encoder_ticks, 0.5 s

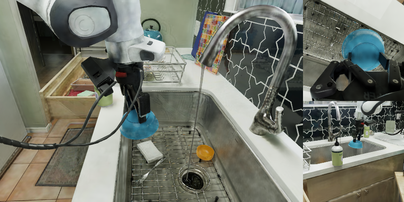R joints -12 -10 -10 -135 1 136 1, 482 -193 100, 15 -4 -99, 41 91 2, 66. Camera 136 -486 394, 72 50 -48, 59 -81 3
1906,1937,1936,512,2059,3593,2060,66

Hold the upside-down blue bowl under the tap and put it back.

1906,1831,1961,433,2037,3466,2107,25
